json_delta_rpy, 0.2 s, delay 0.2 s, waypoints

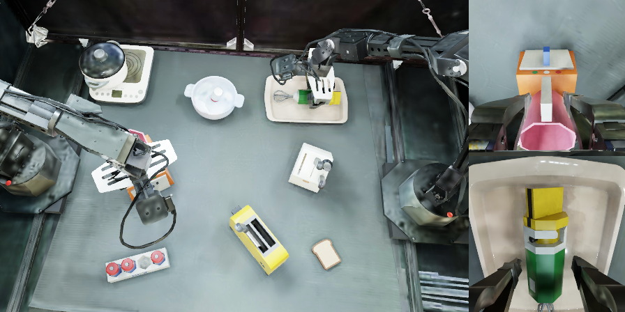R 275 -205 26, 0 8 -100, -100 -5 -1, 53. L -23 179 147, 19 11 -98, -52 86 0, 36. Camera -305 -25 877, 41 1 -91, 7 -100 2

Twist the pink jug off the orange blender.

{"right": {"position": {"x": 1.4, "y": -0.3, "z": 0.4}, "rotation": {"roll": 0.0, "pitch": -0.3, "yaw": -0.1}, "grip": 0.90}, "left": {"position": {"x": 1.0, "y": -0.2, "z": -2.0}, "rotation": {"roll": -0.3, "pitch": -0.1, "yaw": 0.0}, "grip": 0.60}}
